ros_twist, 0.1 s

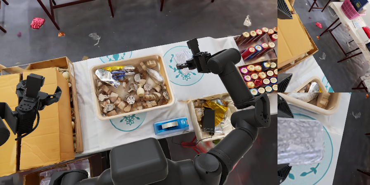R 553 -371 146, 44 13 -89, 29 -96 0, 90. L 443 347 406, 74 6 -67, -29 -87 -40, 107. Camera 142 -19 1119, 26 -4 -96, -16 -99 0

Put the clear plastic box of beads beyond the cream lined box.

right_twist: {linear: {x: -0.005, y: 0.000, z: -0.092}, angular: {x: 0.00, y: 0.00, z: 0.00}}
right_gripper: {position: 0.048}
left_twist: {linear: {x: 0.000, y: 0.000, z: 0.000}, angular: {x: 0.00, y: 0.00, z: 0.00}}
left_gripper: {position: 0.108}
